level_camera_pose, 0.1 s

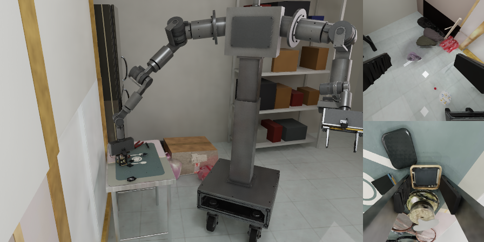R -401 912 1667, 0 100 1, -82 1 -58, 41. L 666 493 1036, -31 69 -65, -90 1 44, 96. Base. Camera 930, 0 34 94, 100 0 0
R400728667500600501418501442041 L666623509469569435410501544096 B500500500

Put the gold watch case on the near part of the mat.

R399726667500600500418500442034
